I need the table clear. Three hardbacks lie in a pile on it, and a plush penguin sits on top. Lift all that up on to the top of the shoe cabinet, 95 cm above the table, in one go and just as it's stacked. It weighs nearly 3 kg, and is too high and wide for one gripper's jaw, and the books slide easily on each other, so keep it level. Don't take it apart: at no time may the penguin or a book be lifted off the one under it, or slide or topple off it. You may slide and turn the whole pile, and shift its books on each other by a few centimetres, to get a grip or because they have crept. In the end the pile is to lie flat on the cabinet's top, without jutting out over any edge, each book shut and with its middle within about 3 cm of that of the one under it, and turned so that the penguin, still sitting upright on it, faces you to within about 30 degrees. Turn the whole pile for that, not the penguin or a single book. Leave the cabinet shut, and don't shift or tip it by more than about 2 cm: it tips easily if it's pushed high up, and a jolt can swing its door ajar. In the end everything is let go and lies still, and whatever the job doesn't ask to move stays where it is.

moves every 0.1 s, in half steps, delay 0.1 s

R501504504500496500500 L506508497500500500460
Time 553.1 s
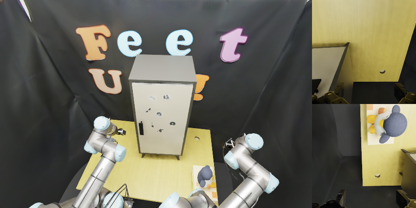C543 R620737398507588546401499516088 L428738427504589546401498513088

R503506508500494500500 L514514496500500500460
R507516521498484500500 L533536487500502500460
R512526531498476500500 L550554483
R517542548498464498500 L577584473500502498460
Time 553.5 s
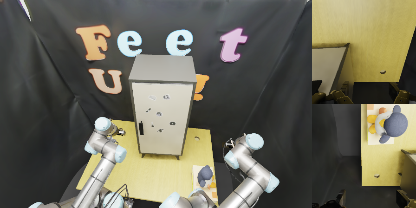C543 R620738400505589546401499512088 L430741426504589546401498513058

R520554560498452498500 L600608464500500498460
R522570572498440500500 L625634456498496498460
R521584580496432501500 L644654450497494496460
R520596584498424502500 L658666444497488496467
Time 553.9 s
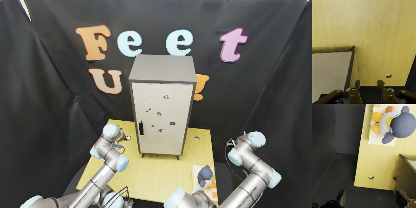C543 R623746408494589545401500488088 L445757421504589545401499512014

R520602586498420502500 L665674441497482494481
R516608585499416504500 L671676438495474493492
R514614583501414506500 L673676436495470491493
R509620580501412508500 L674676433492462487500
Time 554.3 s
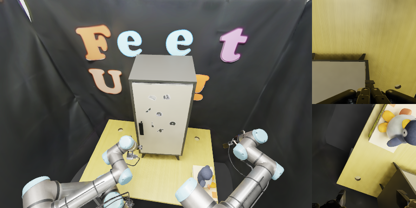C543 R625758417480589540409498459088 L463775415503590543400502504000

R507626578501410510500 L674676431492456483500
R502634574502408512500 L674676429487448480500
R498640571502406512500 L676674429485442476500
R493648568502402516500 L675674425481432468500
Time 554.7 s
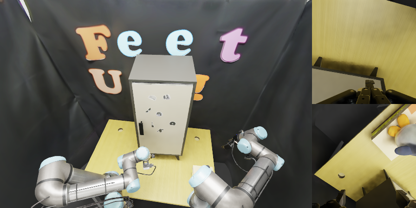C543 R626775427461588528434495425088 L487798407502592539402510482000

R488656562502400518500 L677672423479426463500
R484664557503400520500 L675668421474418455500
R481670551503398520500 L671664420471412450500
R478670545501402522500 L661652421468408444500
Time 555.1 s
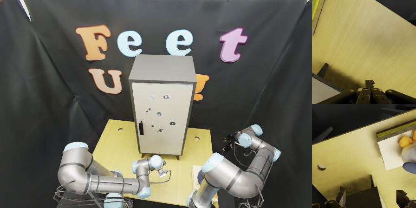C543 R624791434448585511466492406088 L506816399506594532414521454000

R475668540501404522500 L653642422467406438500
R472662532501410524500 L639626422467408434500
R471658524501414524500 L629614424466408432500
R468652519501420522500 L617602425468412430500
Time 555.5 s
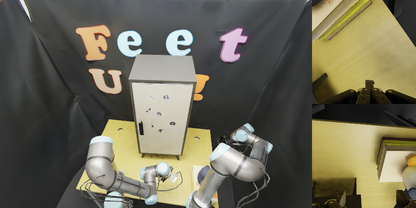C543 R622811438440580489506491401088 L525833390520595525446532423000

R469646512499424522500 L609592426468414428500
R469640506499430520500 L599582426470416427500
R468636502499434520500 L592574425471420425500
R465634499497438521500 L588568421473420425500
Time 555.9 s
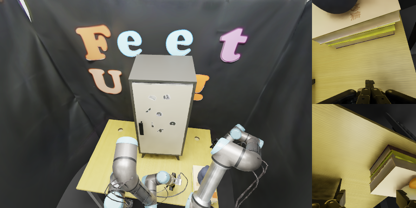C543 R617830439440574469540493408088 L540845380542587525492531405000

R465634495497440521500 L585566415473422423500
R462634487497442521500 L584564406475422421500
R461636481495444521500 L585564397477424420500
R460628475495450519500 L584564389482430428500
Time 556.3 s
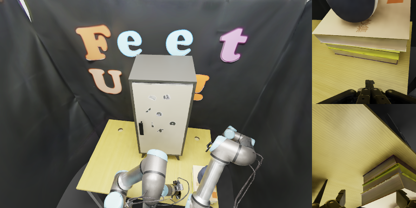C543 R613844439443569455559496419088 L549852371557576532527520406000

R460622471495456519500 L584562381485438433500
R464604471494466515500 L577558384491450447500
R468590470496472513500 L571554389494462458500
R476568475495480509500 L556544409498474472500
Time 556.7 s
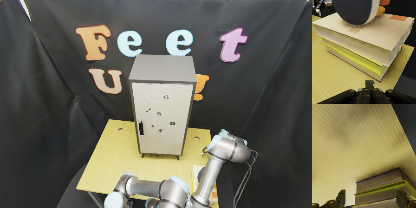C543 R609858435447564444572499431088 L559859357565562544553504415000

R483548480497486506500 L543534429500482484500
R490532487499492504500 L528522454501490492500
R495518493 L516514471499494496500
R497510496 L510508484
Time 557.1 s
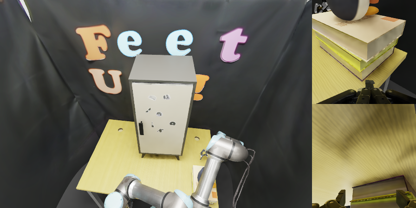C543 R607863433449562440576500435088 L564863349566558548559500419000

R497506496 L505504493
R498504498 L501502496
R498504498
hold
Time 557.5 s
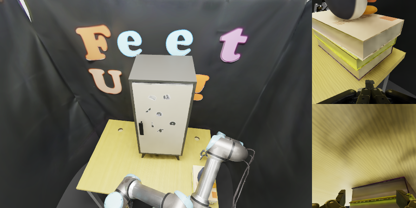C543 R607864433449561440576500435088 L565863348566558549559500420000

hold
hold
hold
hold
R502500498500500500460 L503502504
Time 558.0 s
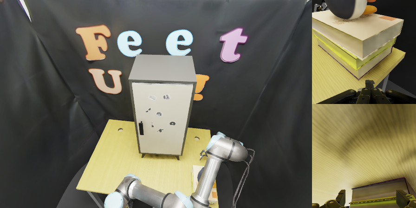C543 R607864433449561440576500435088 L565864348566558549559500420000

R503502494500500500460 L507504505
R506506485500500500460 L513508508
R509508477 L520510513
R514512468500500498460 L527514516
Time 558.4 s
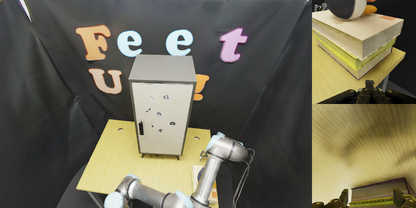C543 R607865431449561440576500435056 L566864349566558549559500420000

R515512462500500498460 L531516520500498500500
R518514455500500498460 L538520523
R517516451500500500460 L540522527
R519516451500500500460 L542522526500496500500
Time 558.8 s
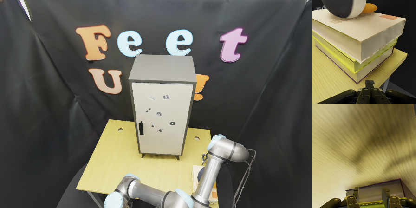C543 R608868426449561439576500435025 L570866351566557549560500420000

R519518449502500500468 L542522526
R518516453502500500483 L540520525
R516514457502500500492 L536520523
R515510466502500500494 L529516520
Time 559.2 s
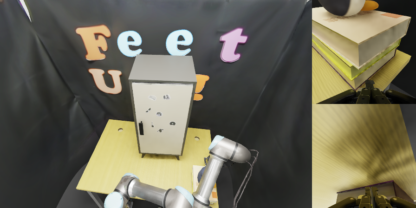C543 R610870420449561440576500435003 L574868354565557550561500421000

R513508474 L521514517
R514504482500504500500 L510508515
R515502490500506500500 L502506514500502500500
R519498493500512500500 L492502517500504500500
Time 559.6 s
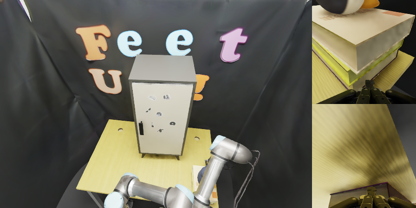C543 R612871417448561440576500435000 L577870356565557550561500421000

R522498495500516500500 L487502520500508500500
R525496494500520500500 L481500523500510500500
R527496494500524498500 L479500525500510500500
R529496492502526498500 L476500530500510500500
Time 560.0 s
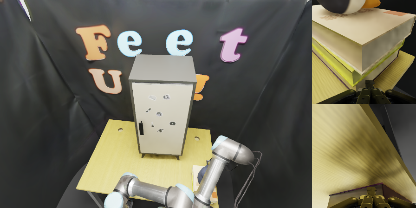C543 R614871416444561444570500429000 L575870357567557547558499418000

R531496490500526498500 L476500532502510500500
R529496488500526500500 L476502532502512500500
R528496486500526500500 L476502534502512500500
R528498484500526500500 L476500534500512500500
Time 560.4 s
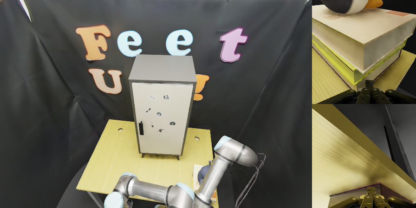C543 R617871415439562450563500423000 L573870360569557544554500416000

R528498482500526500500 L476500534500512500500
R526498482500526500500 L476500534500512500500
R526498480500526500500 L478500533500510500500
R526496480500526500500 L478500533502510500500
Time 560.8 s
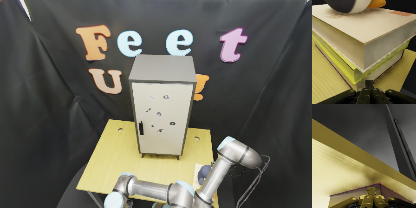C543 R621871413433562458554500416000 L570870364572557540549499413000

R523496479500526500500 L480500533502510500500
R523496477498526500500 L480500533502512500500
R523496477498526500500 L480500533500512500500
R521498475498524500500 L480500533500512500500
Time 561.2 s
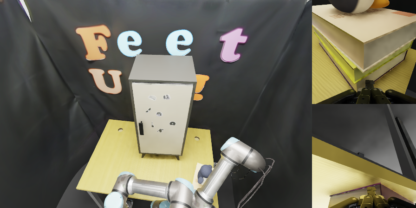C543 R623871411430562464545500411000 L568870367573557537545500411000

R521498475500524500500 L482498533500512500500
R518498473500524500500 L482498533500510500500
R518498473500526500500 L484498532500510500500
R518496471500526500500 L484498532500510500500
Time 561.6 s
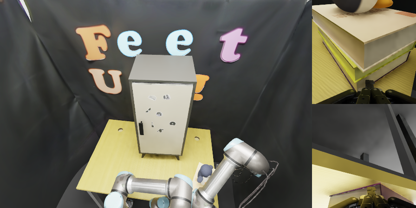C543 R626871409427562472536500407000 L566870370575557533540499409000

R516496471500526500500 L485500534502512500500
R516496471500526500500 L484500532502512500500
R514496472498524500500 L486500532502512500500
R511498474498522500500 L488500528500510500500
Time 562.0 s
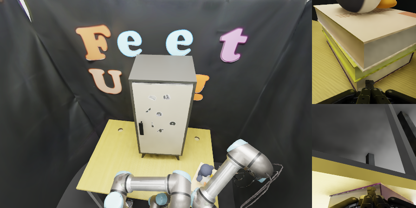C543 R628871405424562481525500403000 L564870374577557529535500406000

R509498479498518500500 L491498525500508500500
R506498483500514500500 L493498519
R504498487500510500500 L496498515
R503498492 L497498510
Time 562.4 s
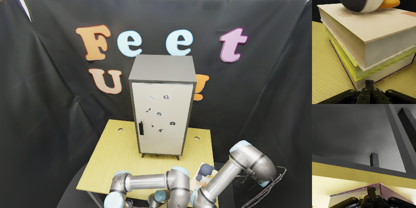C543 R629871403423562485519500402000 L563870376577558526533500405000

R501498494 L499498508
R501498496 L501498506
R500498498 L501498504
R500498498 L501498504
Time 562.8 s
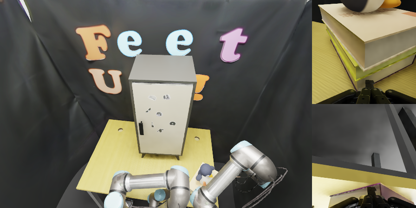C543 R629871403423562487517500401000 L563870376577558526532500405000

L501498504
L501498504
L501498504
R500496498 L501498504
R499496496 L499498506
R503496494500504500500 L499498510500502500500
R505496489500508502500 L498498512500504500500
R506498483500512502500 L497498519500508500500
R509498479500518500500 L495498525502510500500
R509498475498520500500 L496496529502514498500
R510498472498524500500 L495496533502514498500
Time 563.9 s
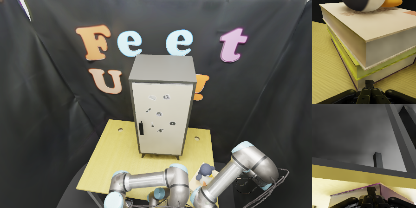C543 R630871401422562491512501401000 L562871378578558523529500404000

R510498470498526500500 L497496535500516498500
R508498469500526500500 L497496537500516498500
R507498467500526500500 L497496537500516500500
R507496467500526500500 L497496537500516500500
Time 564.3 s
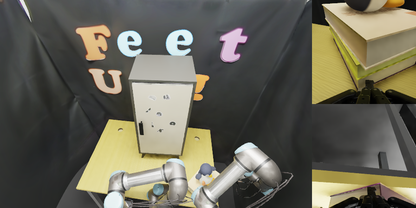C543 R631871398421562499501500400000 L562871382580558518522500402000

R500500500500500500500 L500500500500500500500
R500500500500500500500 L500500500500500500500
R501500508 L499498494
R503500506 L497498494
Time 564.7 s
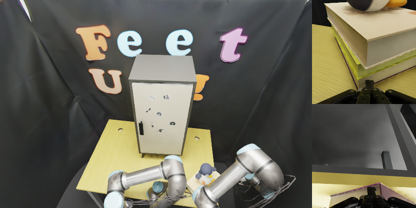C543 R631871396421562502498500400000 L561871383580558517521500402000

R505500503 L497500494
R505500503 L495500497
hold
hold
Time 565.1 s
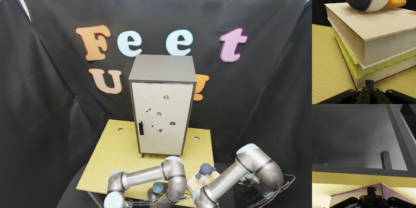C543 R632871397421562501498500400000 L561871382580558517521500402000

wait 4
R498498500 L502500500
L504500499500498500500
R494498501500498500500 L508498497500496500500
R492498501 L511498494500494500500
R492496501500496500500 L511496494
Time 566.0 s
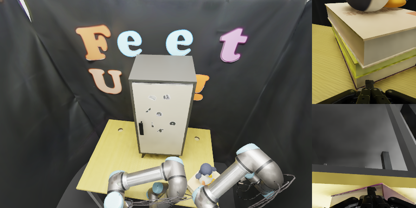C543 R632871397421562501499500400000 L561871382579558518522500403000

R492496501 L511496494
R496496499500500500500 L510496499
R499498494 L506496503
R503498490500506500500 L505496509502502498500
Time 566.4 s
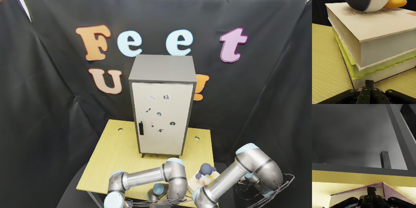C543 R631871397421562501500500400000 L562871382579558519524500403000

R504498485500510500500 L502496514502504498500
R505498481498514500500 L501496520502508498500
R505498479498516500500 L501498522500508498500
R505498479498516500500 L500498526500508500500
